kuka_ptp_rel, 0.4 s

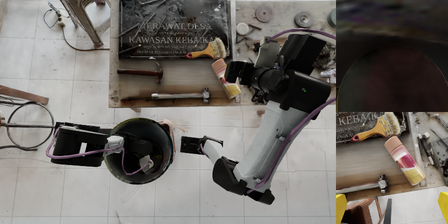R joints -12 77 98 -83 -6 -10, 276 -352 323, 48 1 -88, 0 -100 -1, 94. L joints -94 122 37 39 34 31, -117 -70 -34, -59 -54 -60, -67 74 -2, 86. Camera 59 -98 817, 12 -3 -99, 11 -99 4

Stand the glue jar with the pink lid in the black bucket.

L: PTP_REL {A1 0.12, A2 -0.07, A3 -0.05, A4 -0.06, A5 0.24, A6 0.09}
L: GRIP(94.4)
